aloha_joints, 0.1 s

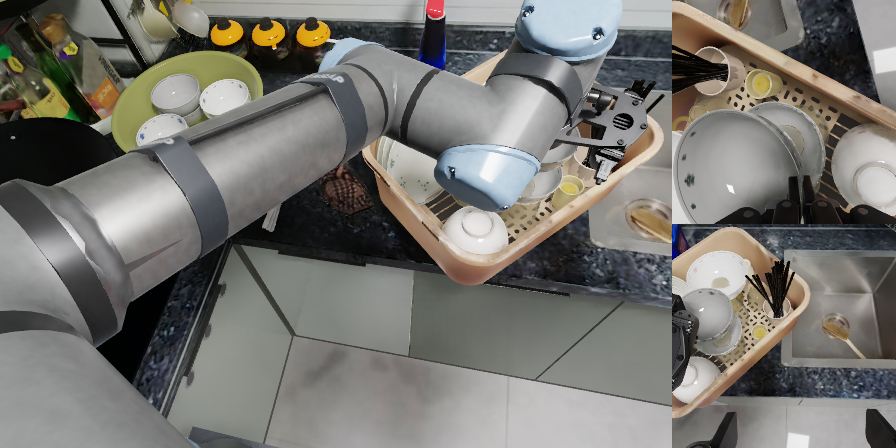R joints -71 -52 -112 -77 82 15, 369 -307 428, 50 2 -87, 3 -100 0, 88. L joints -115 -99 -103 -49 92 81, 503 -123 226, 31 -11 -94, -91 26 -33, 5. Camera 52 -4 761, 49 21 -85, 21 -97 -12
[-2.002, -1.728, -1.790, -0.863, 1.601, 1.418, 0.06, -1.240, -0.912, -1.954, -1.348, 1.426, 0.255, 1.00]

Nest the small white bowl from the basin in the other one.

[-1.999, -1.730, -1.806, -0.839, 1.593, 1.425, 0.00, -1.240, -0.912, -1.954, -1.348, 1.426, 0.255, 1.00]
